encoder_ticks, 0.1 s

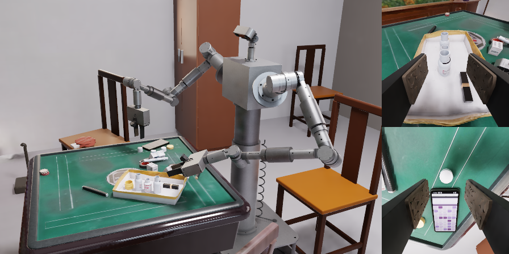R joints 139 -88 -90 -78 29 119 1, 498 -258 100, 0 0 -100, 43 -90 0, 43. L joints 91 65 -53 -111 21 18 -61, 468 270 121, 73 -54 -42, -59 -81 0, 47. Camera 902 1674 862, -33 -88 -34, -94 35 0
3633,1043,1027,1164,2373,3402,2063,43,3087,2789,1446,781,2292,2255,1356,47

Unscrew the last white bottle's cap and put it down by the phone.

3628,1043,1029,1163,2376,3401,2063,43,3102,2761,1442,746,2282,2274,1353,48
